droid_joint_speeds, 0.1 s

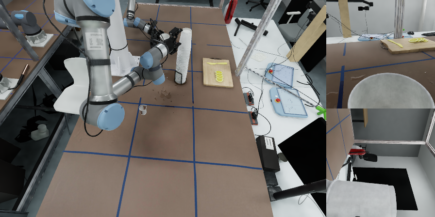R joints 35 -83 111 6 81 -68, 457 -183 431, 58 81 0, 0 0 100, 87. L joints 3 -90 -92 -168 -23 -53, 339 318 76, 89 -26 -38, -29 -96 0, 82. Camera 409 -1123 1010, -3 57 -82, 100 7 2

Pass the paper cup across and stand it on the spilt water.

[0.02, 0.01, -0.03, 0.04, 0.03, 1.08, 0.00, 0.00, -0.01, 0.03, -0.02, 0.00, 0.00, 0.07]
